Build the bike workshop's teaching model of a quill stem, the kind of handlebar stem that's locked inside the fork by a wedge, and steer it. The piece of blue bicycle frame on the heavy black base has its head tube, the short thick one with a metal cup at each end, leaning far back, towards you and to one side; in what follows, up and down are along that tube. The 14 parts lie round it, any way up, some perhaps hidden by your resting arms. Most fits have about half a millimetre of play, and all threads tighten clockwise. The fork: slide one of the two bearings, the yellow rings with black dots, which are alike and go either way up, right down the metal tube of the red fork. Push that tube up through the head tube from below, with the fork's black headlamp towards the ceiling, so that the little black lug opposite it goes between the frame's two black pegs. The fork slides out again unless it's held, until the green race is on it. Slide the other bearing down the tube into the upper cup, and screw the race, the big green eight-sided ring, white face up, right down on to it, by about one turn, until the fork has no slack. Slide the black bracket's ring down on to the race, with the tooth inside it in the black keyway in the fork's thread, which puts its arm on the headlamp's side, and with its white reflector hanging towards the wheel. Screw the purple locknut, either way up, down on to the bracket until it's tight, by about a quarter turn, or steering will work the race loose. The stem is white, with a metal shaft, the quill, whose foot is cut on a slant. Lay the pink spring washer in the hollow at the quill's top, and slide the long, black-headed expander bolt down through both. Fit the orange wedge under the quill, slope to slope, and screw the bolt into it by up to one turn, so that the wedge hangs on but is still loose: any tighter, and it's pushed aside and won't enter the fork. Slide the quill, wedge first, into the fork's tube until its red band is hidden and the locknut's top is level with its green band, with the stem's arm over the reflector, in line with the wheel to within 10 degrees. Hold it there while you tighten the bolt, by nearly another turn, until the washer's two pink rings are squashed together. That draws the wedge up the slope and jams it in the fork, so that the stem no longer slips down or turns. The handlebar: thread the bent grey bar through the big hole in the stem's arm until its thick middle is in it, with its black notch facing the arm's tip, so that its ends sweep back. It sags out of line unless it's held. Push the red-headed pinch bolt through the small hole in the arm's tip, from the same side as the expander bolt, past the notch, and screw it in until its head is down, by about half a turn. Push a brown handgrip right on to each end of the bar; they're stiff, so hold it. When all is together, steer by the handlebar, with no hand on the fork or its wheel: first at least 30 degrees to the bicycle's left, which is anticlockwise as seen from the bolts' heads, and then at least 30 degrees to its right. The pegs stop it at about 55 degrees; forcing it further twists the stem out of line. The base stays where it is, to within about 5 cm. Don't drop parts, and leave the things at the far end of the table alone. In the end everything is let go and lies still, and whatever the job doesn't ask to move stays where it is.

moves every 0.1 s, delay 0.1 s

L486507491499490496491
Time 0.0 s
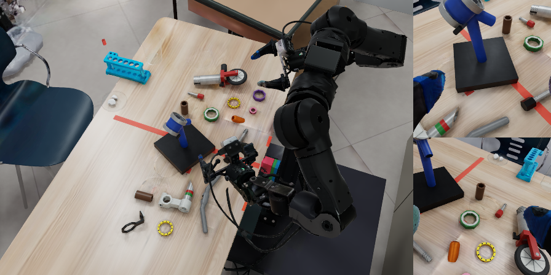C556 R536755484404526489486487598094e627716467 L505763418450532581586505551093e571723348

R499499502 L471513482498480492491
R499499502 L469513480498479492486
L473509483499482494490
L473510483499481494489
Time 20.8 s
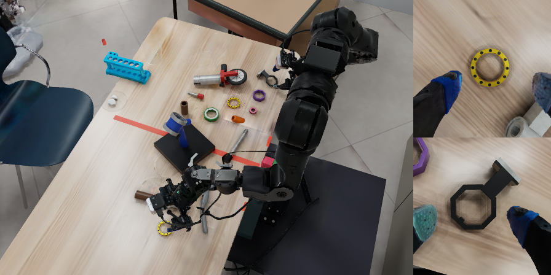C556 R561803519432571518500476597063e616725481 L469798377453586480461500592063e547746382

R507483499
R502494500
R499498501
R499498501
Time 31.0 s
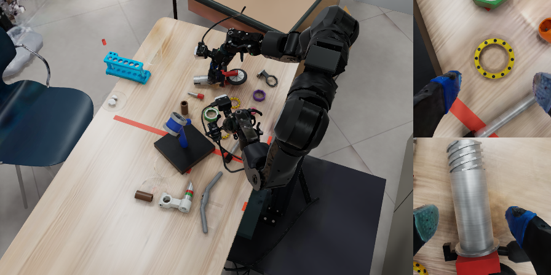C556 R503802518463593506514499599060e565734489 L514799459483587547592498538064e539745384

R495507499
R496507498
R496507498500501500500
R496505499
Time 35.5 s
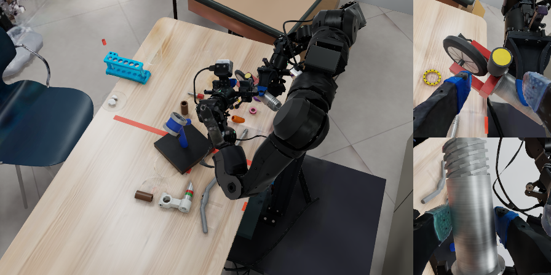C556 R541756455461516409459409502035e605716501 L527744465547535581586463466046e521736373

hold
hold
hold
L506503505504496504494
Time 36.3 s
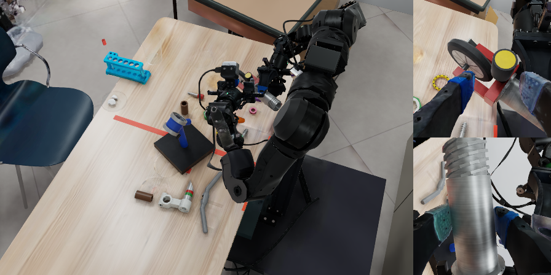C556 R541756455461515409459409502035e604715501 L529746468539533586591471470040e525738373

L507501508e495499503
L505503507e493497502
L502502505
L501502505
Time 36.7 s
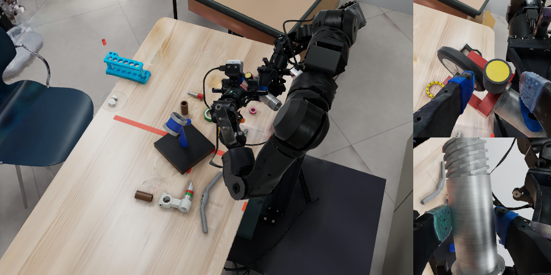C556 R541756455461515409459409502035e604715501 L531746470540532586590470470040e525738374

L503502507
L504500506
L502500503
L502499501500500500460e496497499
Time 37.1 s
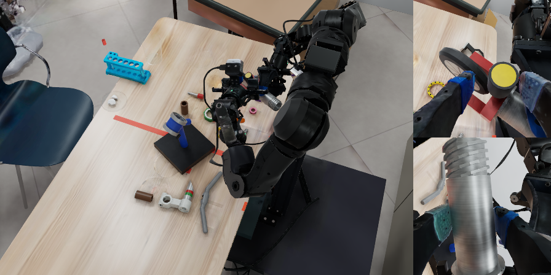C556 R541756455461515409459409502035e604715501 L531747472539532586591470470040e525738375

L502499501500500500460e496497499
L500500501500500501476
L499500500500500501479
L500500500500500501479
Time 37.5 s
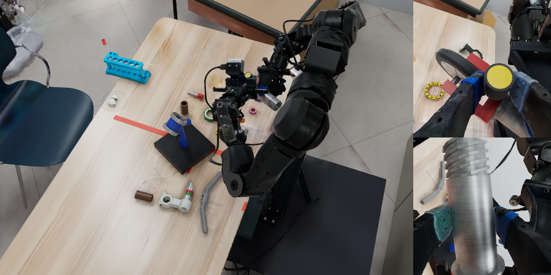C556 R541756455461515409460409502035e604715501 L532747472539532586591470470022e524738375

L500500501500500501479
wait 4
R500500500500500500516
R500500500500500500516
R500500500500500500513
L503495500502500497490
L502496500
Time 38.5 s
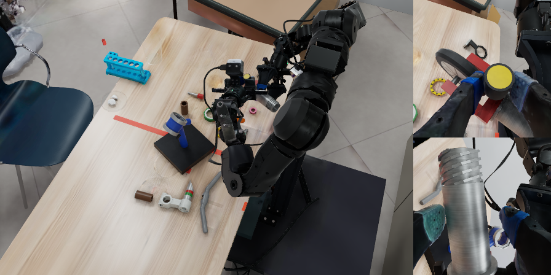C556 R541756455462515409460409502049e604715501 L531748472538534586591471471022e524738375

L502497500
L501498500
R503499509
R507498516
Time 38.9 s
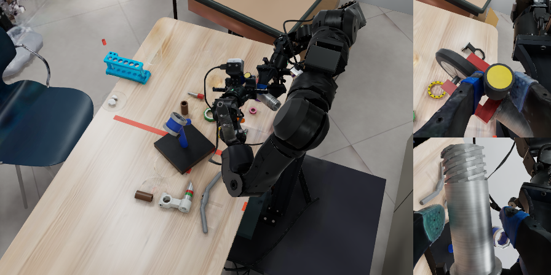C556 R541755456461514409460408503049e605715501 L532748472538533586591471471022e524738375

R507500516
R506501513
R505499512
R505500512
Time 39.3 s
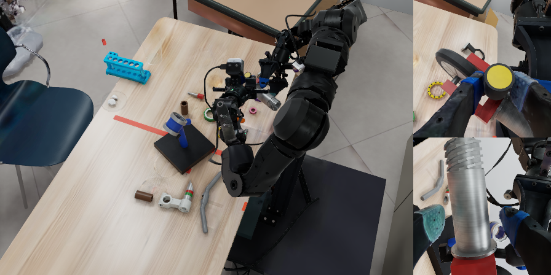C556 R543754461461514409460408503049e605712503 L532747472538533586591471471022e524738375

R505500510
R505501509
R504501508
R504500508e496492506
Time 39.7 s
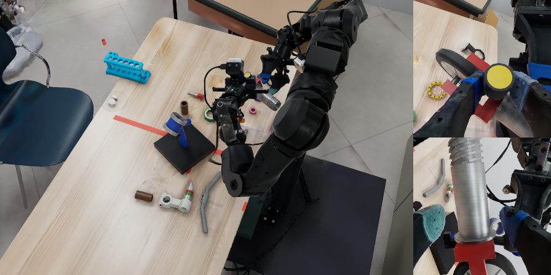C556 R544754464461514409460408503049e605711504 L531747472538533586591471471022e524738375

R504500508e496491506
R503502505
R501501502
hold
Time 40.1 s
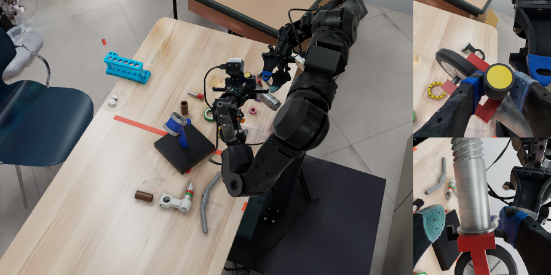C556 R545754466461515409460408503049e604709505 L531747472538533586591471471022e524738375

R501501501
R502501501
R502501501
R501500501
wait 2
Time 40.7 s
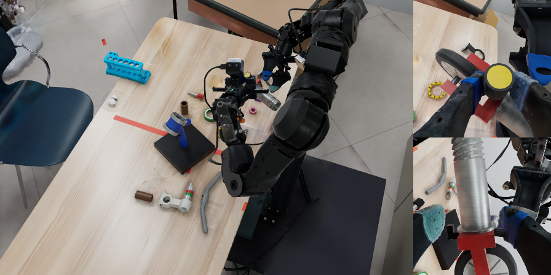C556 R546754466461515409460408502049e604709505 L531747472538533586591471471022e524738375

hold
R502505509495509495500 L492510499493493494490
R504511517490518489500 L484520498486486487490
R505518518488520486506 L481526497482484484490
R501519515488520486506 L481526497482483484490
R497521513488520486505 L481524498483483484490
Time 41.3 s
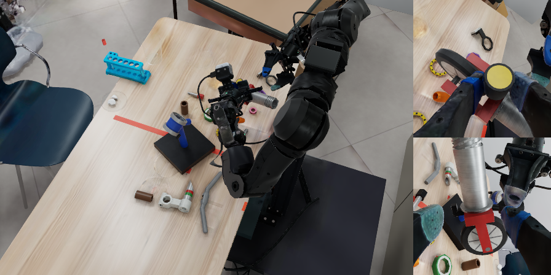C556 R546758473443510419451416524053e606709503 L525755471529544585587451496022e525738375

R495523513487520485500 L483523499483484484490
R493523512487520485505 L482524498483484484490
R492524511488519485500 L483523498483484484490
R491525510488518485505 L482523498483484484490
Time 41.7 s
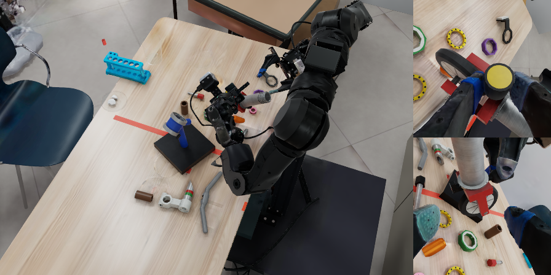C556 R543768479422511438446437556059e608715499 L517767469520561577567435535022e525739379

R490525509488518485500 L482522499483484484490
R488526510488519485500 L482523499483484484490
R487526511488519485500 L481523499483484484490e498500524
R486527512488519484505 L489513500490491490490e500501517
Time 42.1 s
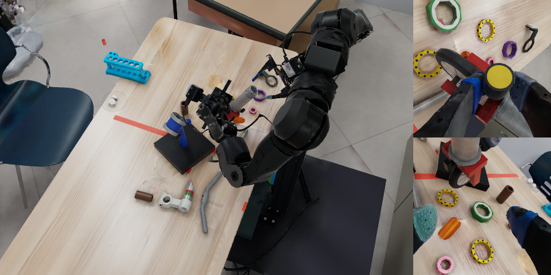C556 R540777483413520455451458577062e609719495 L510775468517573567544434561022e525740384

R486527512488518484505 L498503502497497496490
R485529514488519484500 L503499501
R483531517488520483500 L503499501
R481533520488520483500 L502499501
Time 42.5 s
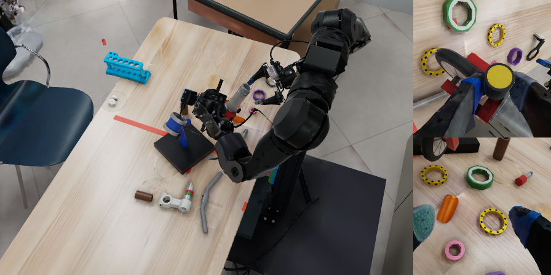C556 R535790488410537475468484593066e608724491 L507777468517575564536435567022e525740388

R480533521488520483500 L502500501
R486518513493511490500
R493503504498503498500
R499500502
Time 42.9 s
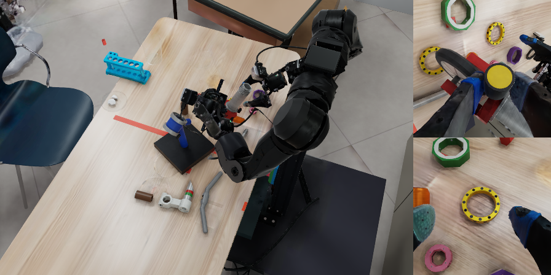C556 R529800493415551487486501599066e603730488 L508777468518575563536435567022e525740388

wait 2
R494507503
R491512503
R489511501500499501500
R493508499
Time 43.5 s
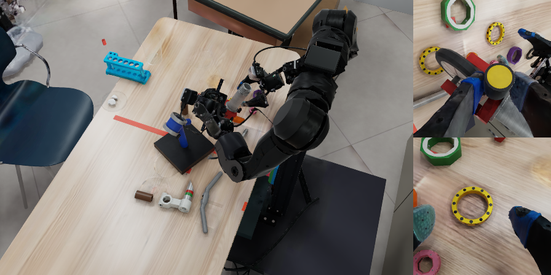C556 R527803495415551488486500599066e600732488 L508777468518575563536435567022e525740388

R494507499
R494506498
R494506497
R494506498
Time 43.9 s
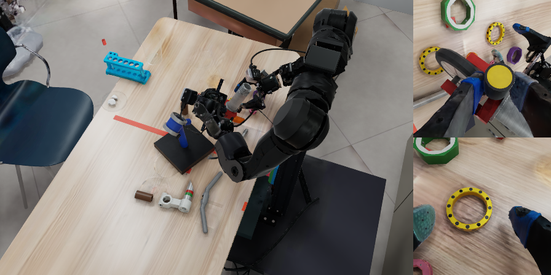C556 R525805496415551488486500599066e597734487 L508777468518575563536435567022e525740388

R495504497
R496503497
R496504497
R496503497
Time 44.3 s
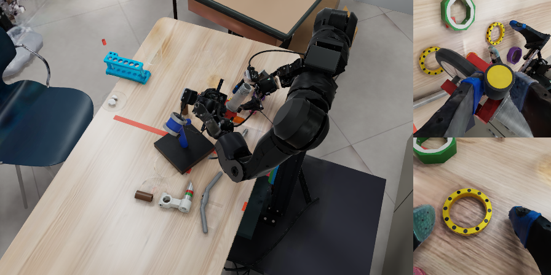C556 R523808496415551489486500599066e594736486 L508777468518575563536435567022e525740388

R497501497
R498500498500499501460
R499500497500499500460
R499500497499499500460
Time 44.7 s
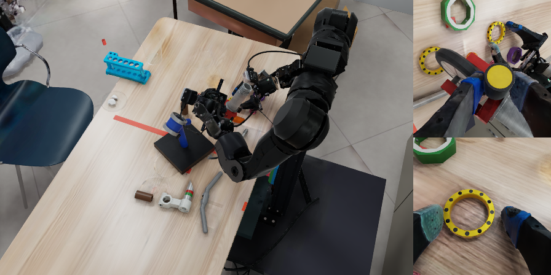C556 R523808496415551488486499599046e593736486 L508777468518575563536435567022e525740388

R500500498500500500460
R500500499500500500460
R499500499500500500460
hold
